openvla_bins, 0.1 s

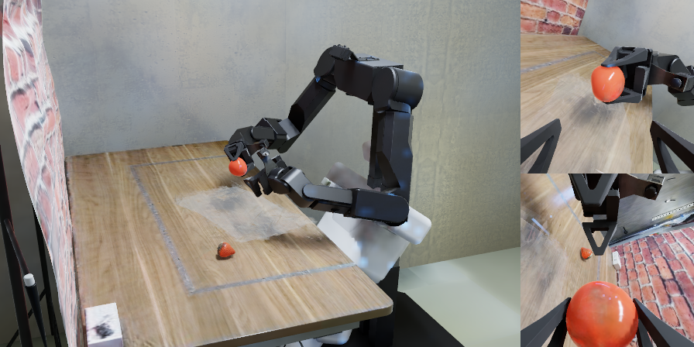R -69 -22 1892, 1 48 -88, -42 -79 -44, 60. L -11 -1 1819, -61 -14 78, 69 -58 43, 89. Camera 792, 0 -94 -34

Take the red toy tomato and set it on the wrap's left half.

129 129 127 128 128 128 50 128 128 128 128 128 128 230
